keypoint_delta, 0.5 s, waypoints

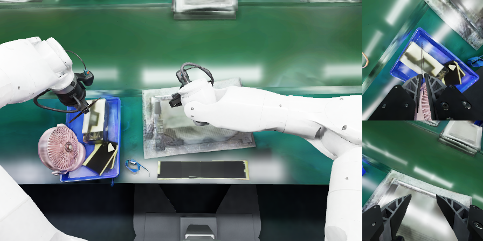R -20 705 374, -16 81 56, 90 -12 43, 56. L -377 686 312, -6 100 -6, 67 0 -74, 6. Camera 832, -6 93 36, 100 6 0

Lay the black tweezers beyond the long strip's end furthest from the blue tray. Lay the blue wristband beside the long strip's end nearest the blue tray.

R659381589526481550550499486 L500500501495501503503501494
